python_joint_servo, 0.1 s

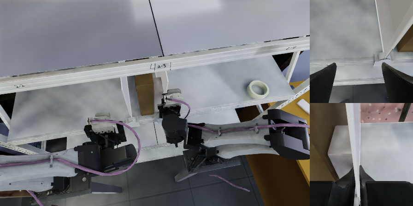R joints 69 61 17 34 71 10, 233 -146 174, 100 -4 -6, -4 -100 -1, 5. L joints -87 77 44 -40 -71 -72, 162 84 144, 95 -4 -32, -5 -100 0, 74. Camera -98 -46 808, 44 -8 -90, -18 -98 0
right.servo_j([1.209, 1.061, 0.297, 0.590, 1.240, 0.176])
right.gripper.move(0.005)
left.servo_j([-1.515, 1.341, 0.766, -0.697, -1.234, -1.251])
left.gripper.move(0.074)

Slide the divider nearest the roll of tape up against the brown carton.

right.servo_j([1.207, 1.059, 0.287, 0.602, 1.239, 0.156])
right.gripper.move(0.000)
left.gripper.move(0.073)
